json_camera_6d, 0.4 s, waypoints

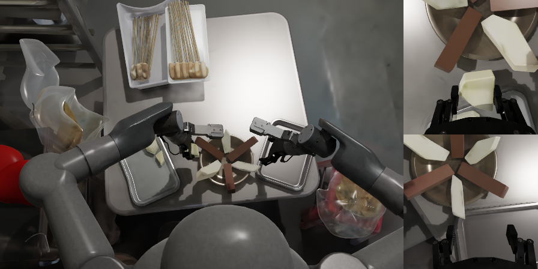R 215 50 1201, -35 12 93, 43 -86 27, 68. L -38 49 1261, 24 32 91, 6 94 -35, 44. Camera 1347, -1 -30 -95
{"right": {"position": [0.215, 0.050, 1.201], "rotation": [-0.831, -0.498, -0.247, 0.434, -0.859, 0.273], "gripper": 0.068}, "left": {"position": [-0.038, 0.049, 1.261], "rotation": [0.968, -0.142, -0.209, 0.063, 0.936, -0.346], "gripper": 0.044}}

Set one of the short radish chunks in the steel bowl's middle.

{"right": {"position": [0.269, 0.057, 1.197], "rotation": [-0.850, -0.490, -0.195, 0.435, -0.860, 0.266], "gripper": 0.069}, "left": {"position": [0.019, 0.055, 1.261], "rotation": [0.939, -0.292, -0.184, 0.213, 0.910, -0.357], "gripper": 0.037}}
